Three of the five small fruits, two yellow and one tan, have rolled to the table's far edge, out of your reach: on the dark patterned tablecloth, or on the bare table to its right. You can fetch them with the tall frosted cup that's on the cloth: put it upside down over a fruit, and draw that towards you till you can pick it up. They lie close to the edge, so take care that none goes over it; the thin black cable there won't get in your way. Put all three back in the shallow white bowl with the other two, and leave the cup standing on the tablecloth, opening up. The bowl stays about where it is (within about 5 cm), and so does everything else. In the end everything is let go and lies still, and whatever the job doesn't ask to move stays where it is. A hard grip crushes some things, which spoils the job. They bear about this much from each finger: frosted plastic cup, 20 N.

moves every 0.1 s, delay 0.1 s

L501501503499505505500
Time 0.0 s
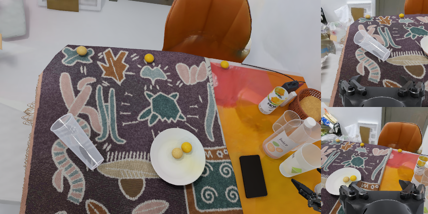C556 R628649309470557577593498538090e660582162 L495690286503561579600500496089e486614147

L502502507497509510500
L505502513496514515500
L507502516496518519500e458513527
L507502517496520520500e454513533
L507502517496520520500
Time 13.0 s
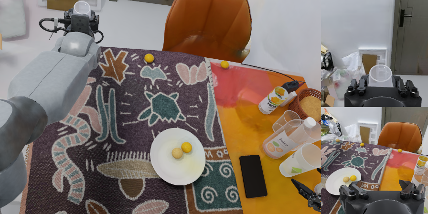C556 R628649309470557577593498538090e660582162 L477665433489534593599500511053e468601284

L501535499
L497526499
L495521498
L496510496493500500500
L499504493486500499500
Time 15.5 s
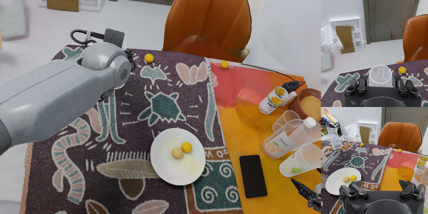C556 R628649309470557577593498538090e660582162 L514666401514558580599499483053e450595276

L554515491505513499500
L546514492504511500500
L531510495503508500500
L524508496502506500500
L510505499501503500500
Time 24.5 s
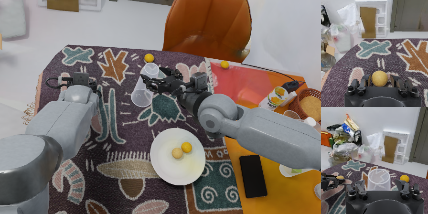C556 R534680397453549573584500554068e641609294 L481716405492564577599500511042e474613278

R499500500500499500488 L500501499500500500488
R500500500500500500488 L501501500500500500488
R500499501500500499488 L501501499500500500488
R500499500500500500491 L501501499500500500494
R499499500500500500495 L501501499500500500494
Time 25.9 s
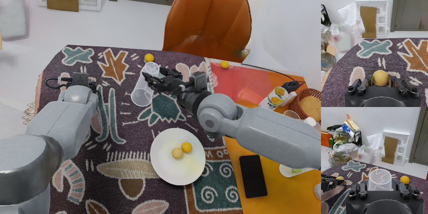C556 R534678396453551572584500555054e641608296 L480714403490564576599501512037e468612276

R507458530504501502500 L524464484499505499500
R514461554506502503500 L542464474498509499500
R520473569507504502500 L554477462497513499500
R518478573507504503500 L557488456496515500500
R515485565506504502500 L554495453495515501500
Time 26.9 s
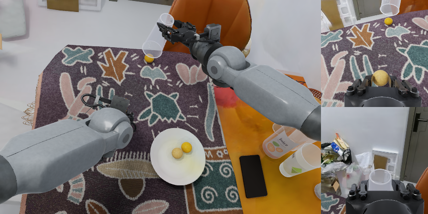C556 R542662439455537581587499549054e625602305 L523702364517575564596502472037e449605268

R500497502 L549493454496514501500
R501497502 L549495453496514501500
R501497502 L550494454496514501500
R502497502 L550494453495514501500
R502497502 L546501457496513500500
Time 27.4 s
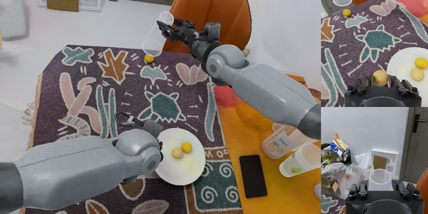C556 R542661439454537581587499549054e624602305 L548700342530580553586501450037e452606270

R501498501 L542509460496512500500e517499514
L524525474497507501500e517502512
L511533490499503500500
L498532499
L497525499
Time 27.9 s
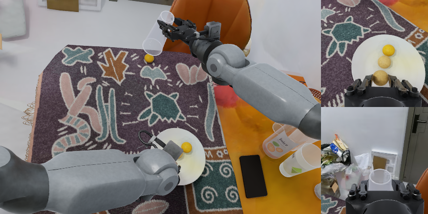C556 R542661439455536581587498549054e624602305 L557713333534581547582499442037e458608273

L500510501500500501515
L500503500500500501515
L501500500500501500512
hold
L498487498
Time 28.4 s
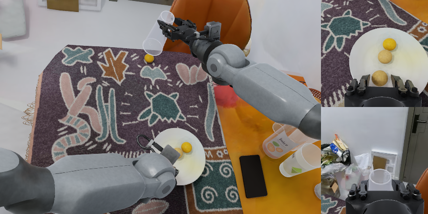C556 R542661439455536581587498549054e624602305 L557715333534582547581499442052e458608273

L496473497
L497462495
L499458494e485476505
L500465495e489478507
L500474496
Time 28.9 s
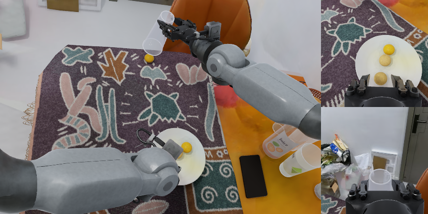C556 R542661439455536581587498549054e624602305 L555698331534582547582500442052e453602274

L499488496
L501495498
hold
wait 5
R500513500497500498500
R499526499494500497500
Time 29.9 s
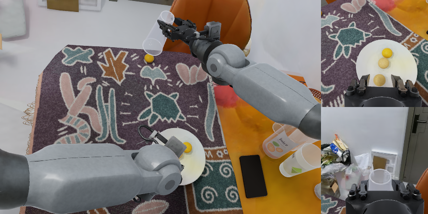C556 R543662439455538581587498549054e623603305 L555696330534582547581500442052e451599274

R498532499496500498500
R497533499
R498531497
R499525497
R498512493493500497500
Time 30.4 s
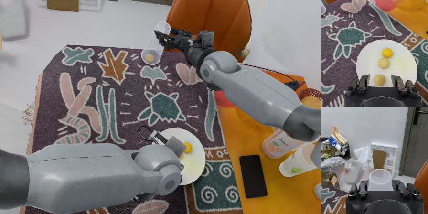C556 R542675439456541580587499549054e617604305 L555696330534582547581500442052e451599274

R498506487488500493500
R498494479488499493500
R502494471487499494500
R507500464489500495500
R509500462492500496500
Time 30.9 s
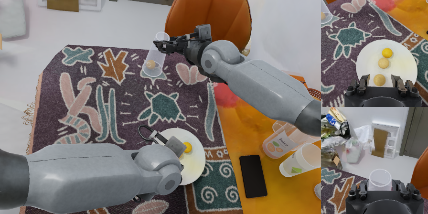C556 R544676427463562569587498549054e625601305 L555696330534582547581500442052e451599274

R510504458495499498500
R512506457
R515508455
R514507455e536498483
R511505463e528495488
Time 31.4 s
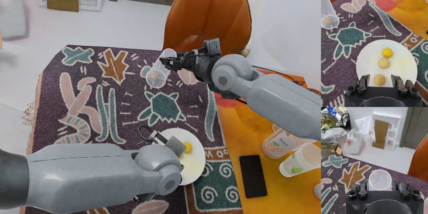C556 R549676408463565567587499549054e641601300 L555696330534582547581500442052e451599274

R509506470
R504490488
R500476501
R507456516501502500500
R516448521502504501500
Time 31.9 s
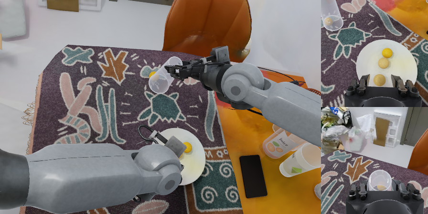C556 R552669403464566566587498549054e649597298 L555696330534582547581500442052e451599274

R537467529505508501500e513481501
R553489534506512501500e513488497
R565507533505513500500
R564507534505513500500
R563509533504513500500
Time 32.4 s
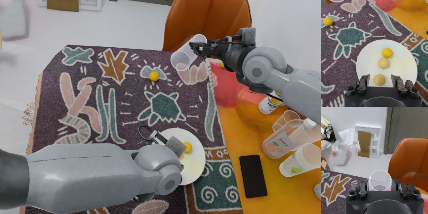C556 R578660422477557579595497530054e653593297 L555696330534582547581500442052e451599274

R562507534505513501500
R562507534505513501500
R562509533505513500500
R559508533505513501500
R558509533505513501500
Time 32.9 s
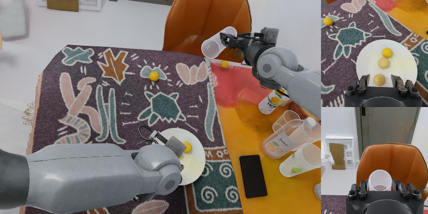C556 R607661441495548588600497507054e650595298 L555696330534582547581500442052e451599274

R552508530504512501500
R545508526504511501500
R531506519503508501500
R522505514502505500500
R509502508
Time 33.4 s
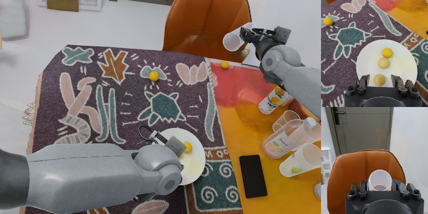C556 R624664452507543590600498493054e643598301 L555696330534582547581500442052e451599274

R503501503
hold
hold
hold
R486500495497498500500
R472500490495496500500
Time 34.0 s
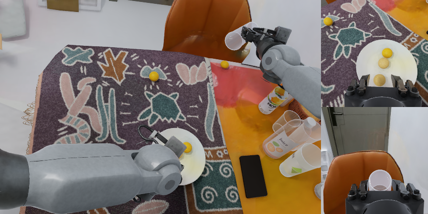C556 R622664451507545589600497494054e642597302 L555696330534582547581500442052e451599274

R453498485492493501500
R444499480490491500500
R438497479490490500500
R437499479490490500500
R436500480490491500500
